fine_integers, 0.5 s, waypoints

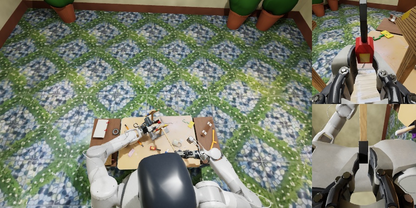R 241 -142 202, 0 100 0, 0 0 -100, 14. L 491 -9 134, 50 -87 0, -87 -50 0, 23. Camera 40 28 1324, 46 -1 -89, 3 -100 2
24146,-14150,20206,-15668,43,-7,1356,49144,-943,13365,15879,-9156,15791,2290

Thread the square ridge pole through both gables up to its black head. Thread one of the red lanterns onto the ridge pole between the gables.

24897,-13755,20142,-15680,38,-19,0,49162,-943,13378,15886,-9139,15797,491
